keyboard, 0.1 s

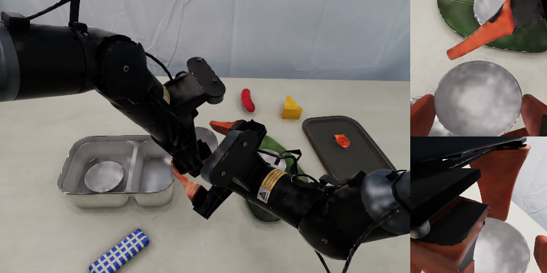R -2 341 308, -70 22 68, 57 -40 72, 96. L -14 331 314, 37 87 32, 45 13 -88, 78. Camera 485, 1 70 71, 100 -2 0

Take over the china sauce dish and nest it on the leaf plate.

R> x17 L> x12
